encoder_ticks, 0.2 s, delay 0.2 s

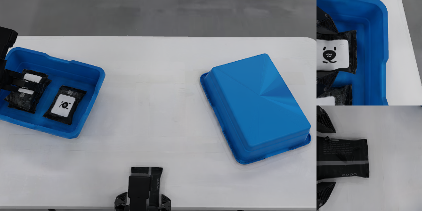R joints 4 -14 51 -116 -56 34 -75, 290 24 12, 57 1 -82, -1 -100 -2, 89. L joints -57 43 -54 -60 53 59 -10, 598 396 48, 42 -9 -91, -23 -97 -1, 69. Camera 129 -21 845, 46 2 -89, 5 -100 0
2098,1893,2630,726,1407,2436,1192,89,1397,2542,1436,1370,2647,2719,1933,69

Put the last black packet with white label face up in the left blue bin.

2097,1893,2629,726,1407,2436,1192,50,1399,2543,1436,1369,2649,2719,1935,92
